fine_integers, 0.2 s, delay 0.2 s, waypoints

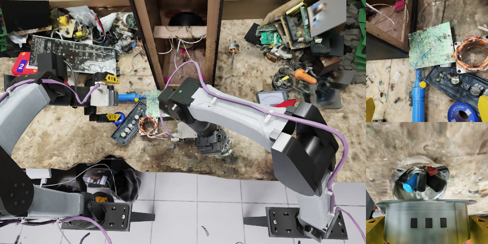R 233 -54 95, 3 -35 -94, 100 1 3, 71. L 336 253 152, 32 -65 -69, -91 -1 -41, 92. Camera 0 -6 726, 41 7 -91, 3 -100 -7
23289,-5382,9517,20089,20176,-3280,7128,33582,25264,15209,17818,-20608,11269,9228

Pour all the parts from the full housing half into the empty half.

23173,-1384,10517,15690,22400,-2313,6072,33591,25177,15221,17712,-20695,11263,9264
